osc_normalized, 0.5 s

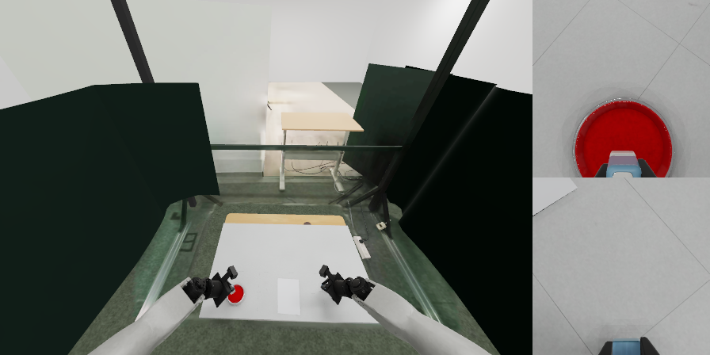R 497 -202 42, 38 44 -82, 76 -65 1, 13. L 473 218 88, 33 -48 -82, -82 -57 0, 14. Base. Camera 155 60 951, 79 0 -62, 0 -100 -1

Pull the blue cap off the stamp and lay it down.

[0.011, -0.026, -0.059, -0.007, -0.005, -0.006, 1.00, -0.005, 0.000, -0.002, 0.000, 0.000, 0.000, 1.00, 0.000, 0.000, 0.000]
